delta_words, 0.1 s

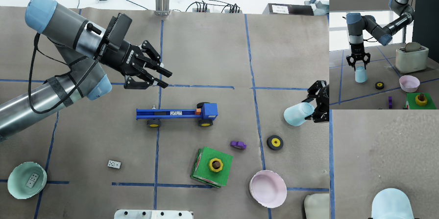R 514 704 262, 0 100 0, -4 0 -100, 58. L 6 487 264, 86 42 -28, -30 0 -95, 29. Camera 807, 1 94 35, 100 -1 0

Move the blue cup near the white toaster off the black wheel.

R down 3 away 1 tipaway 0 close 41 L right 0 close 1
